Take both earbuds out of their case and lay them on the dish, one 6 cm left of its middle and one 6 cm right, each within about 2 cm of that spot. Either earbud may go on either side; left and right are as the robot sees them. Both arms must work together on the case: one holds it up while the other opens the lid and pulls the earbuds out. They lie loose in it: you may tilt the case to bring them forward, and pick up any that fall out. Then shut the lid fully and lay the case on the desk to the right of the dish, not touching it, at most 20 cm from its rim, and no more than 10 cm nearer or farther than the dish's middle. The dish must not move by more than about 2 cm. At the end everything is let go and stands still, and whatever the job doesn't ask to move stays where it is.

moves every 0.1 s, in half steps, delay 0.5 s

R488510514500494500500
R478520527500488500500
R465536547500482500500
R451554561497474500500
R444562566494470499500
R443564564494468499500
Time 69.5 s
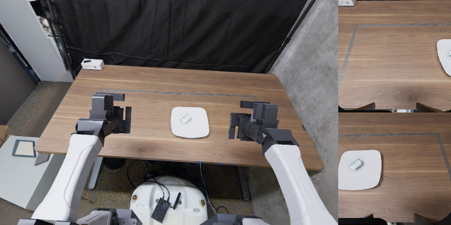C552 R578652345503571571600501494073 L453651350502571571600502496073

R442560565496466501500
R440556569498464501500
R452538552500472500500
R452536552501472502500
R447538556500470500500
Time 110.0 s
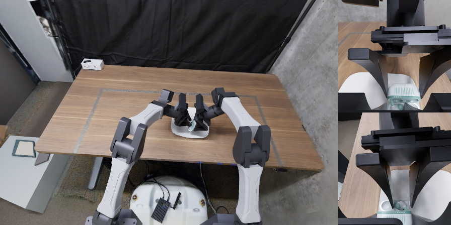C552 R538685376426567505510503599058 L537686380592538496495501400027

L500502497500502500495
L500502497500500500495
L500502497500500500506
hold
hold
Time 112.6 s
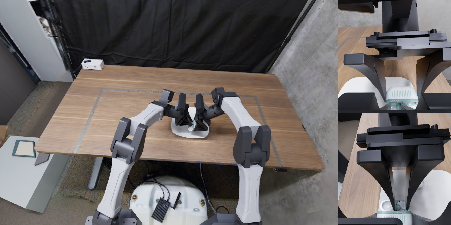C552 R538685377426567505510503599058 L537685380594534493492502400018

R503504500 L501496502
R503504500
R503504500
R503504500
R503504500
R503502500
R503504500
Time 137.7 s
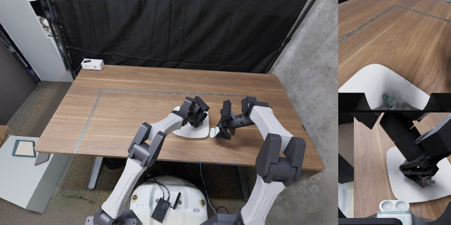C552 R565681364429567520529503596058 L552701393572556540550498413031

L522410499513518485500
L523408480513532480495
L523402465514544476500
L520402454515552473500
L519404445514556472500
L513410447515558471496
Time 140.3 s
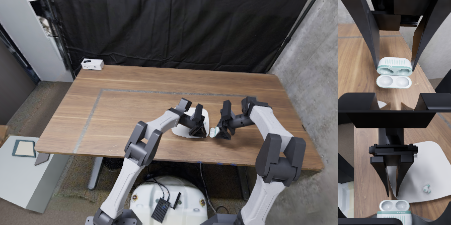C552 R565681364429567520529503596058 L556693365591534474475493403017

L505492506504502495500
L507494502
L503500500
hold
L504502502
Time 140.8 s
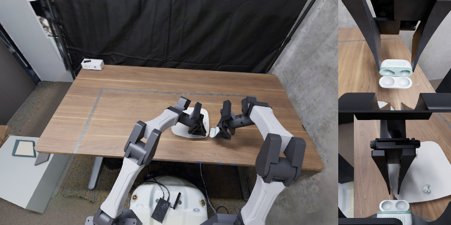C552 R565680364429567520529503596058 L555691367591531474474496404017

L504502502
hold
hold
hold
hold
hold
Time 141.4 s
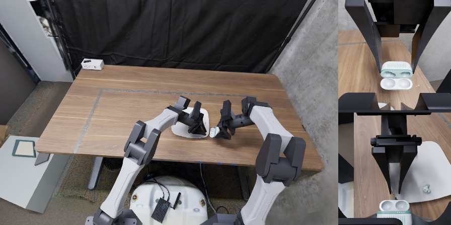C552 R565680364429567520529503596058 L555690367592530473473497404017

hold
L508496497502500499500
L515492493505504496500
L523494490508504497500
L529496488509504498500
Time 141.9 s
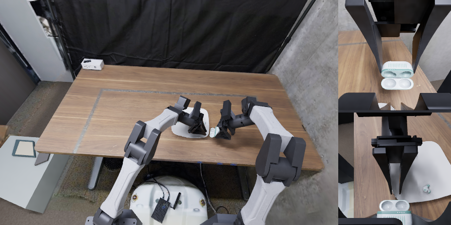C552 R565680364429567520529503596058 L555690367592530473473498404017

L529494488510504497500
L524494489509504495500
L513490497506502495500
L501488502502502493500
L497482502501504489500
L494476499502508486500
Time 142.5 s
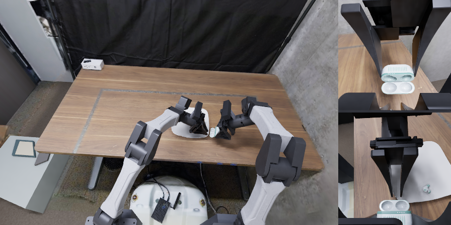C552 R565680364429567520529503596058 L559689366592529472471502404017

L495470496501512482500
R494500499 L495466496503512480500
R497500500 L498464494504514479500
L502466493507514480500
L504466489507514480500
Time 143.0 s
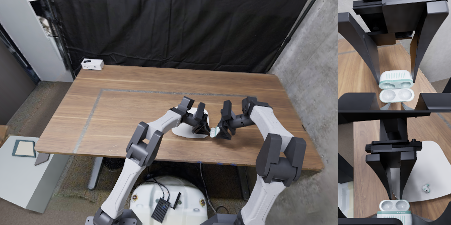C552 R565680364429567520530503595058 L560688366592527472469505405017

L505468486507514482500
L507474487506512485500
L509478485507512487500
L506484488505508491500
L503490490502506493500
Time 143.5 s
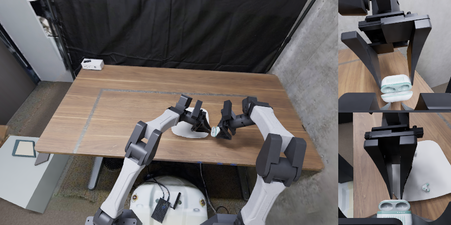C552 R565680364429567520530503595058 L560683367593518467465512407017

L500494493
L498498491
L497500490
L497502490494502502500
L495504491494500502500
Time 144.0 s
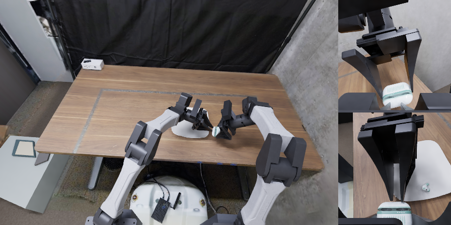C552 R565681364429568520530503595058 L562679367592512464462520410017

L495504491
L497502492
R497498502 L499496496
R496498505 L500490497
R496496505 L503488498
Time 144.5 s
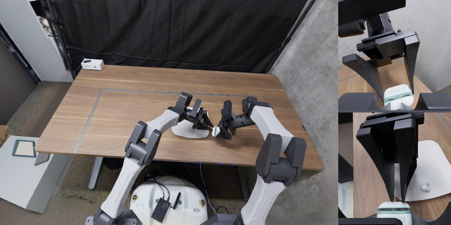C552 R565681364429568520530503595058 L562678366592511463461521410017

R496498505 L503488498
R496498505 L503484498503502498500
R496498505 L505480496505504496500
R496498505 L508478494506506495500
R496498505 L510476493507506492500
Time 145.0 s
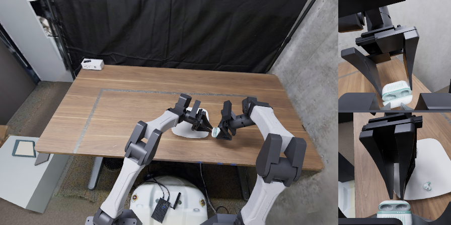C552 R566681363430568519530504595058 L561680366592511462461519410017

R496498505 L513476490507506492500
R496498505 L513474490510506493500
R498498504 L513478490508506494500
R497498502 L511480489508506494500
L511480489506506495500
L511480489506506495500
L511480489506506495500
L511482489506506495500
L511484489504506495500
L510488490502506496500
L505494494
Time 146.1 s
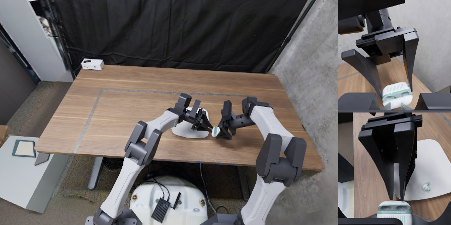C552 R566681363429568520530503595058 L561679366592511463461520410017

L504496495
L504496495
L504496495
L504496495
L503498498
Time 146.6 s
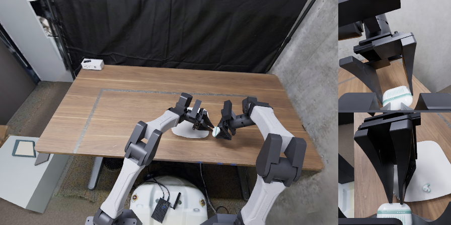C552 R565680363428567520530504595058 L562678365592510462460523411017

hold
L499510506
R502502496 L496514511498494504500
R504504492 L486516524498490504500
R507506492495500496490 L481516527498488504500
R507506492495500496490 L481516527498490504500
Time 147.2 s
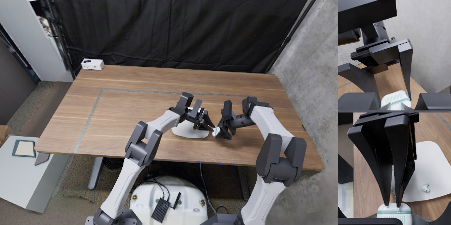C552 R565680364428566521530503595058 L563675363590508458457525413017

R507504492495500496490 L484516525501490504500
R507504492495500496490 L489516516501492504500
R507504492 L496516508498494504500
R505504494 L498514504
R505502496 L498512501
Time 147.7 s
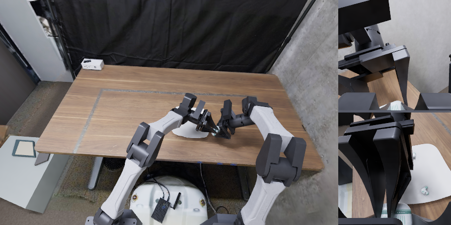C552 R564680365427565521529502596058 L565675362590508456456524414017

L498508501
L500506503
R496498501
R494498502
R494500502 L505498496
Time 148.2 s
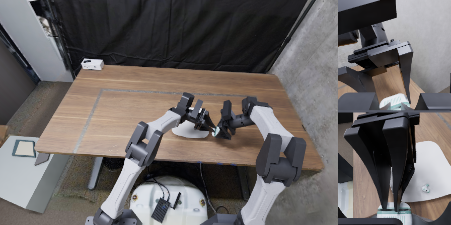C552 R565681364429568520529502596058 L564676363590508458457524413017

R497504502 L505494494
R498506501 L504492492
R501508502 L504494492
R501508502 L502494493
R503508500 L501494494
